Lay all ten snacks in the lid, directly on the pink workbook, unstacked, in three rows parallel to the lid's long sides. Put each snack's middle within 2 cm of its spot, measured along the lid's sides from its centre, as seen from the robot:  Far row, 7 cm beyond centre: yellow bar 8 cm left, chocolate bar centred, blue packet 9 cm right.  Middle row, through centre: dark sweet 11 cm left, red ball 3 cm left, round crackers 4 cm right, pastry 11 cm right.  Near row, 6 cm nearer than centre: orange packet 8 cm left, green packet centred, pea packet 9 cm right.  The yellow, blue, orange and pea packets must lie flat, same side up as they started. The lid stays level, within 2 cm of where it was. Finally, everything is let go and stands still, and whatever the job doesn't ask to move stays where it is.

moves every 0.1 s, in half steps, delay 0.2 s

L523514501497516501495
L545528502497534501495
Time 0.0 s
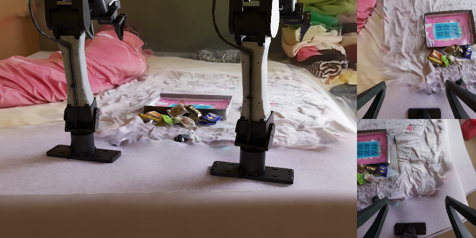C517 R574529538514588546596499472098 L443532579513588545596500473098

L580550506494558504492
L605562510494576504492
L624574509494592504492
L629580507493600506492
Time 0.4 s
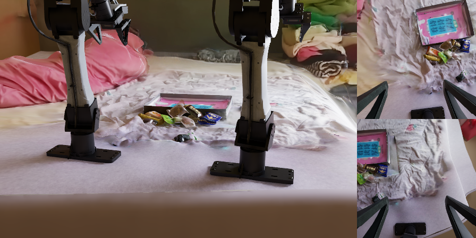C517 R574529538514588546596499472098 L450537579518590540591501458090

L635580505493604506492
L636580503495606507492
L636580503498608506492
L636576503500608504492
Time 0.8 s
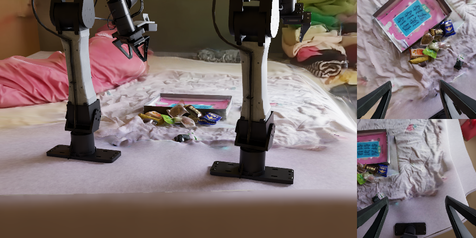C517 R574529538514588546596499472098 L470551581529593522560500420077

L644568505504610502492
L650558505508612497492
L655556498509614493492
L653560493508614492492
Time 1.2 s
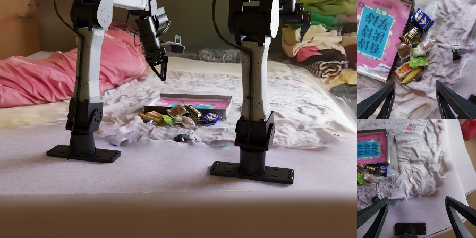C517 R574529538514588546596499472098 L490566581529596499509497401065

L634562492505602493492
L613566494505590493492
L564560512507556494493
L526554526510528496500
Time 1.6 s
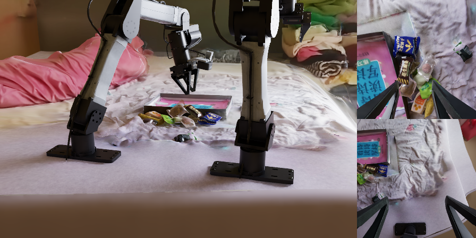C517 R574529538514588546596499472098 L513579581524596485456497410053

L507528525508512497500
L502516512503506499500
L498514504
L500512504
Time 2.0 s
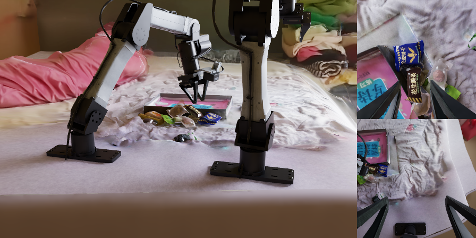C517 R574529538514588546596499472098 L519586583522596485442501419049

L500512504
L500512504
L500512504
L500512504
L500510504
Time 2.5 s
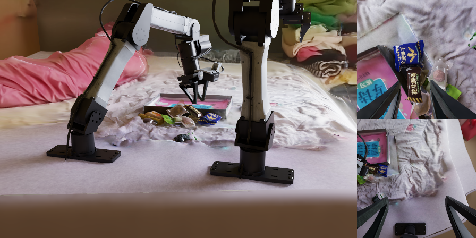C517 R574529538514588546596499472098 L519586583522596485441501419049

L500506504
L500506504
L500506504
L500504504
L501504503
hold
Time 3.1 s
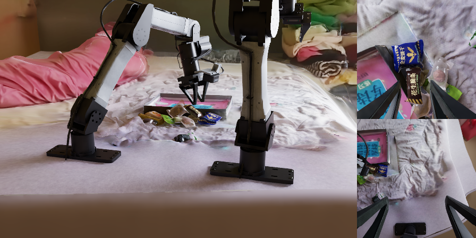C517 R574529538514588546596499472098 L518587583522596484441500419049

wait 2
L501522503
L499544506501502498500
L496560500
L493564495
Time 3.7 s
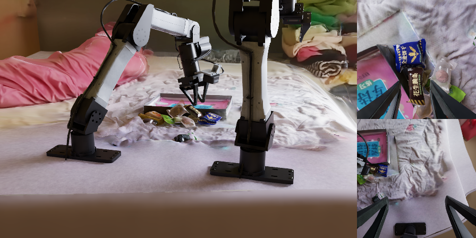C517 R574529538514588546596499472098 L519589584523596486441502419049

L496554494
L496542494
L496520494
L495506496
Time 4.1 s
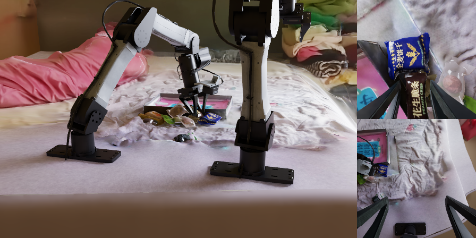C517 R574529538514588546596499472098 L519598585523596485440502420048

L496504498499500502495
L496504498499500502495
L496504498499500502492
L496504498499500502492
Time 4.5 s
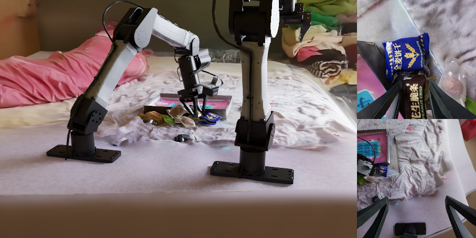C517 R574529538514588546596499472098 L519598584523596485440502420045

L496504498499500502492
L496504498499498502492
L496504498499498502495
L496504498499500502495
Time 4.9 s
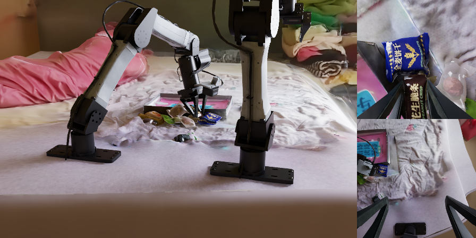C517 R574529538514588546596499472098 L519598584523596485440502420039

L496478498499500502506
L496454498
L501418507500480496500
L509390519502462490506
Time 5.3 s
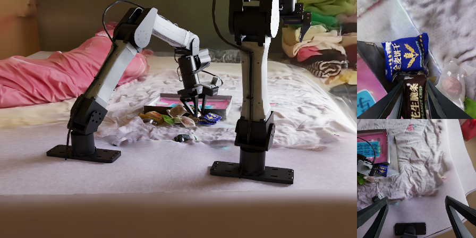C517 R574529538514588546596499472098 L518598583522596483440500420037

L510386548500434485500
L500500500500500500506
L500500500500500500500
L498506488499508502506
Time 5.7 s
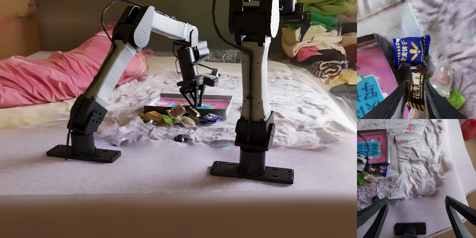C517 R574529538514588546596499472098 L517591586523596484453497412031

L506490496
L508488497503502499506
L506490496
L505492498501500498506
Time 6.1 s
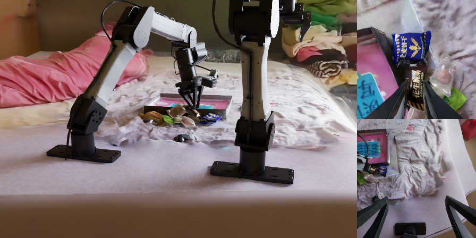C517 R574529538514588546596499472098 L516592586522596483452496412027

L502498501
L501500498500500500506
L502500496
L502500494500502500506
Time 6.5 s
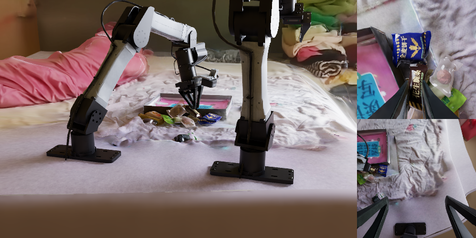C517 R574529538514588546596499472098 L516592586522596483452496412022

L502500496
L502500494500500500506
L502500494
L502500494500500500506
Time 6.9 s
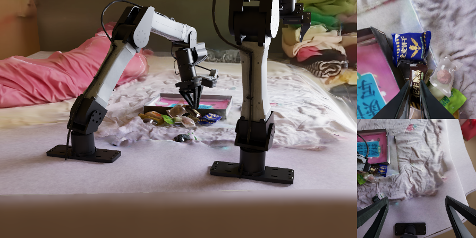C517 R574529538514588546596499472098 L516592586522596483452496413017

L503498497
L503496497500500500506
L503496497
L505496498500500500506
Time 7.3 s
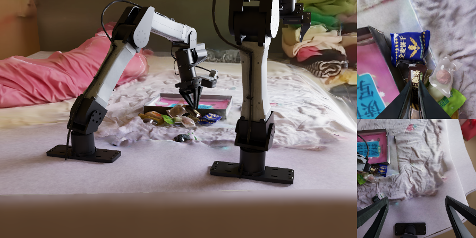C517 R574529538514588546596499472098 L516593586522596483452495413013

L505496498
L505496498500500500506
L504496500
L506494501503500499506
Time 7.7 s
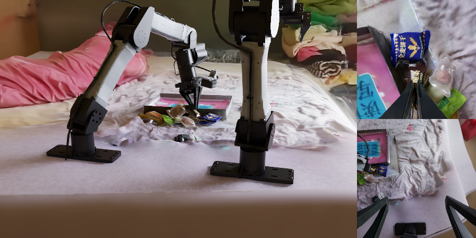C517 R574529538514588546596499472098 L516593586521596483452495413008

L506494501
L505494498500500500506
L505494498
L504494500501500498506
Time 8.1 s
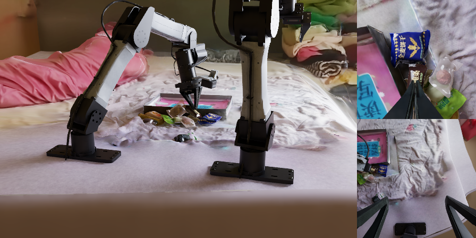C517 R574529538514588546596499472098 L516593586521596482452495413003

L506494501
L504494500501500498506
L505494498
L519454486504508491523
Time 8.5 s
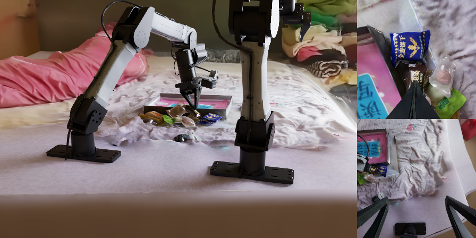C517 R574529538514588546596499472098 L516593586521596482452495413000

L531416472507516483523
L537398468510522481536
L541382470516524477525
L524434489515520485511
L503494508513514495500
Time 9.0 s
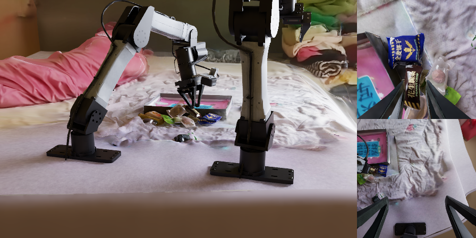C517 R574529538514588546596499472098 L516590583521596481447494415041

L496510509509508499500
L496508500506506502500
hold
L502494501
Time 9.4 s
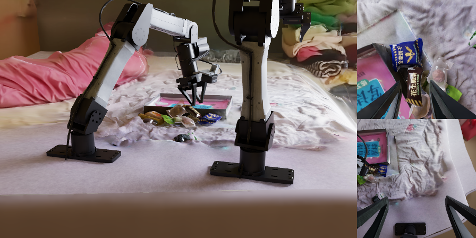C517 R574529538514588546596499472098 L517588583522596483442499419047

L503494499
L503492499
L503492499
L503492499
L503494499
L503492499
L503494499
L503492499
L503492499
L504514502503506499500
L502536505503514497500
L501552503503512499500
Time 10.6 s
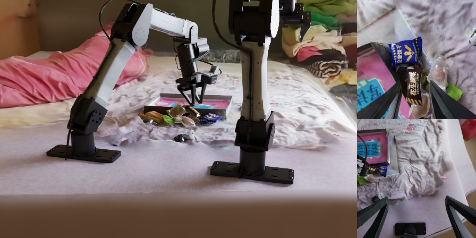C517 R574529538514588546596499472098 L517588583522596484441500419047

L496562498499508502500
L495554496
L497544497
L498520499
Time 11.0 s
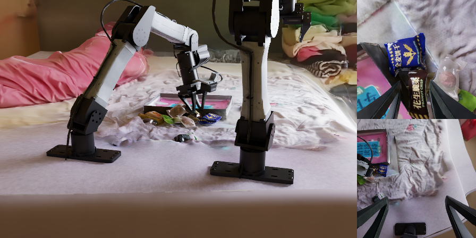C517 R574529538514588546596499472098 L518596584523596485437502423047

L498504499
hold
hold
hold
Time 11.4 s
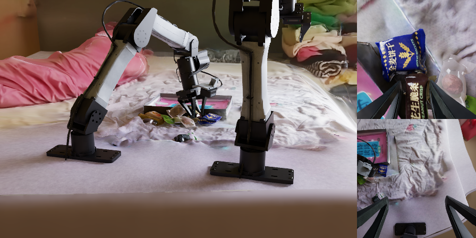C517 R574529538514588546596499472098 L518599584522596484436502423047

hold
L500498500500500500495
L500498500500500500495
L502498501500500500492
L501498503500500500492
L501498503500500500492
L501498503500500500492
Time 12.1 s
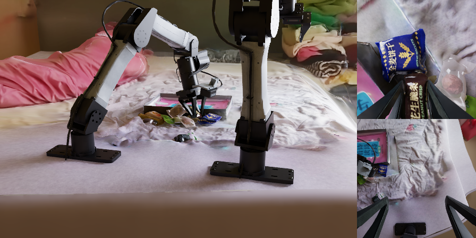C517 R574529538514588546596499472098 L518599584522596484436502423039

L501498503500500500495
L501498503500500500495
L501470503501500498506
L501446503
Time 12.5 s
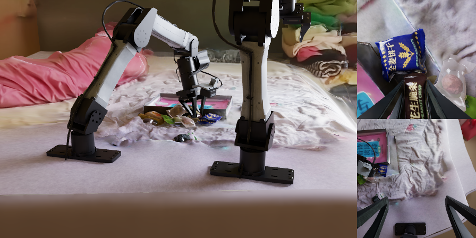C517 R574529538514588546596499472098 L518599584522596484436502423037

L506414511501480494500
L509390519502460490500
L511394546500432485500
L513396571498412480500
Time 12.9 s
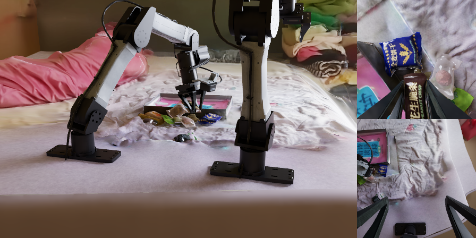C517 R574529538514588546596499472098 L517593584520596482439498421037

L512412594498400475500
L511434602498394475500
L513458603496394474500
L513472601495392476500
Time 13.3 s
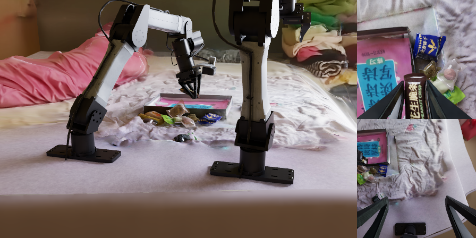C517 R574529538514588546596499472098 L517583596531595493475502403037

L510480604495392476500
L505490606494390478500
L502496607498390480500
L504494608502390481500
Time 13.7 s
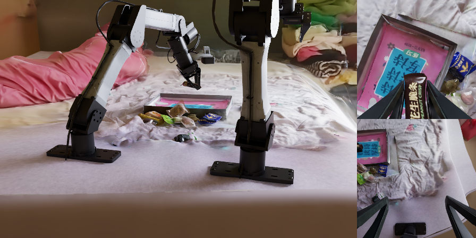C517 R574529538514588546596499472098 L519580614541590515526504404037

L506492609506390481500
L510492611510390481500
L508512599517392481500
L504532587521394481500
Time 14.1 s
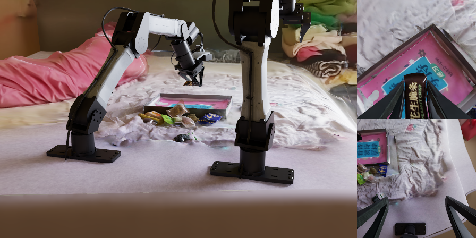C517 R574529538514588546596499472098 L519581631535586537571501430037

L494546556514422487500
L484546539508448492500
L484522522504470495500
L491508511503484499500
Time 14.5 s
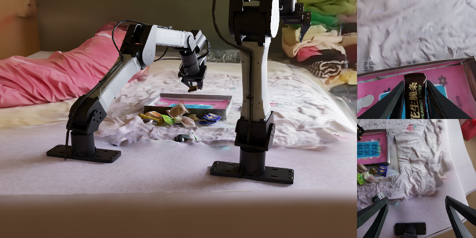C517 R574529538514588546596499472098 L519588644520581556594499467037

L499498508505490498500
L501490507505492498500
L501490507505494498500
L502490505505494498500
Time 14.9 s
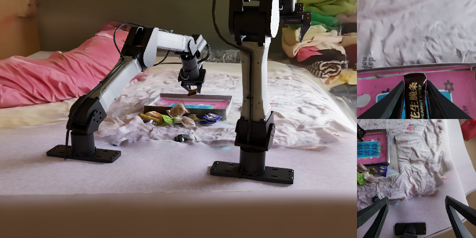C517 R574529538514588546596499472098 L518591645516581557596499474037

L502490505505494498500
L502490505505494498500
L502490505505494498506
L502490505505494498500
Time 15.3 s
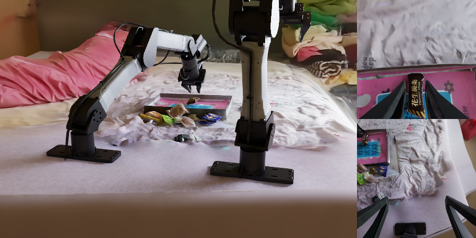C517 R574529538514588546596499472098 L518591645516581557597499474034

L502490505505496498506
L500500500500500500500
L500500500500500500506
hold
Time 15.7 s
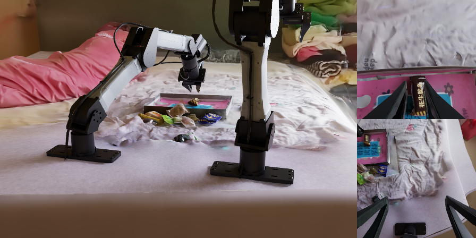C517 R574529538514588546596499472098 L518591646516580558597499476029

L500500500500500500506
hold
L500500500500500500506
hold
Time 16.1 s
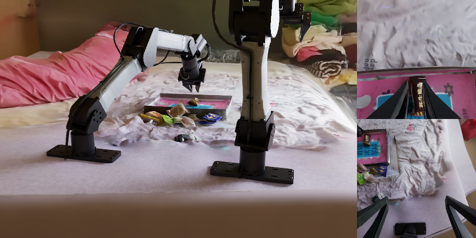C517 R574529538514588546596499472098 L518591646516580558597499476024

L500500500500500500506
hold
L500500500500500500506
hold
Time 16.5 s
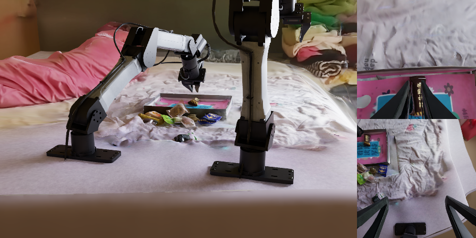C517 R574529538514588546596499472098 L518591646516580558597499476019

L500500500500500500506
hold
L500500500500500500506
hold
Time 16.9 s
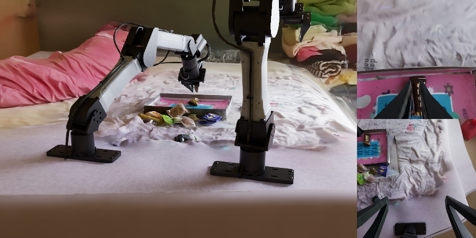C517 R574529538514588546596499472098 L518591646516580558597499476015

L500500500500500500506
hold
L500500500500500500506
hold
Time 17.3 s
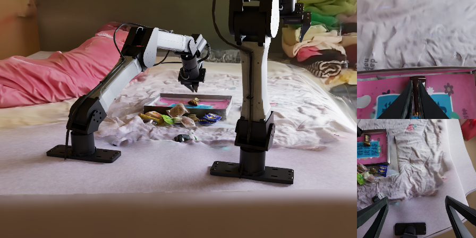C517 R574529538514588546596499472098 L518591646516580558597499476010

L500500500500500500506
hold
L500500500500500500506
hold
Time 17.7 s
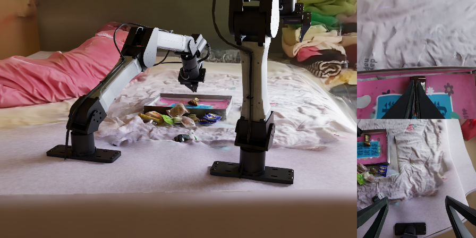C517 R574529538514588546596499472098 L518591646516580558597499476005

L500500500500500500506
hold
L500500500500500500506
hold
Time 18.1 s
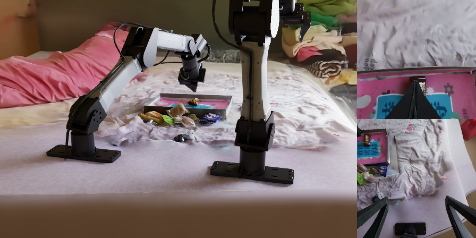C517 R574529538514588546596499472098 L518591646516580558597499476001

hold
L496500479497502501500
L493500460493504501500
L494492428488508503500
L506454414491512496500
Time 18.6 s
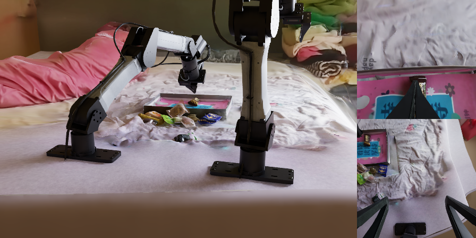C517 R574529538514588546596499472098 L517594645515581557597500476000

L518444408492516492500
L531450402491520490500
L534482425491518490500
L527516451490516493500
